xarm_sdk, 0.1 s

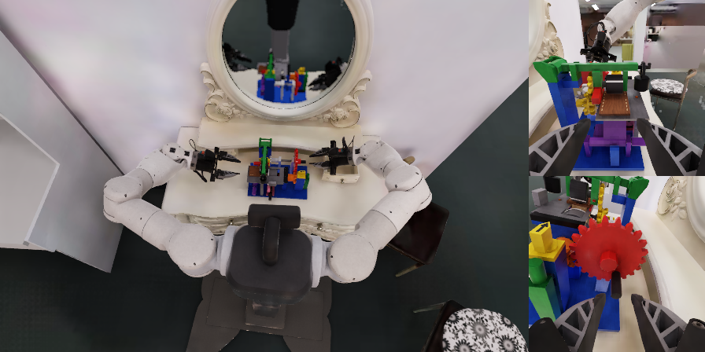R 487 -167 106, 11 87 -48, 98 -1 21, 31. L 407 152 154, 0 -96 -26, -100 0 -1, 51. Camera -199 12 1242, 47 2 -88, 6 -100 1
right.set_servo_cartesian([486.8, -166.6, 106.4, 156.6, -58.2, 109.5])
right.set_gripper_position(320)
left.set_servo_cartesian([406.6, 151.5, 153.8, -177.5, -74.8, -92.5])
left.set_gripper_position(530)

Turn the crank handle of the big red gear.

right.set_servo_cartesian([487.3, -159.5, 101.8, 154.9, -57.8, 111.0])
right.set_gripper_position(308)
left.set_servo_cartesian([406.5, 151.4, 154.2, -177.4, -74.9, -92.7])
left.set_gripper_position(525)
